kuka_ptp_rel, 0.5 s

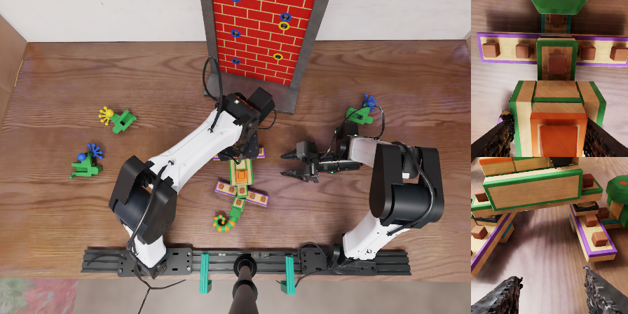R joints -5 106 45 -36 -71 -98, 262 -115 70, 4 94 -35, 100 -5 0, 43. L joints -41 108 89 -70 -1 -44, 279 22 115, 3 1 -100, 6 -100 -1, 44. Camera 0 21 873, 34 1 -94, 0 -100 -1

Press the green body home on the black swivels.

R: GRIP(43.7)
L: PTP_REL {A1 -0.21, A2 1.56, A3 1.94, A4 -1.16, A5 1.71, A6 -0.34}
L: GRIP(46.0)
